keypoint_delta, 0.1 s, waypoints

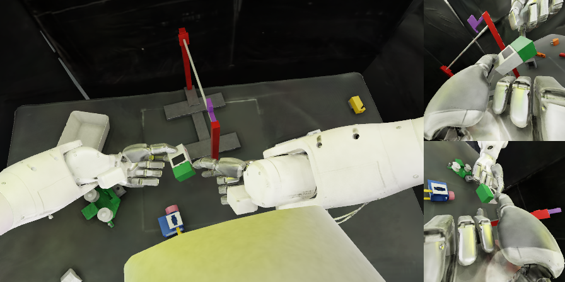R -22 597 199, -95 31 11, -30 -95 6, 46, tips -54 -68 201, -50 -123 200, -27 -77 97, -7 -79 92, 11 -86 82. L -84 621 251, 96 -27 4, 28 95 -11, 25, tips -47 76 195, -48 112 195, -27 78 98, -5 80 94, 13 86 84. Camera 800, 0 91 42, 100 0 0

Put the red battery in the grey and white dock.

R506498500501505498499496500t500500500i500501500r500500500 L500500500494476503508524497t500500500i500500500r500500500
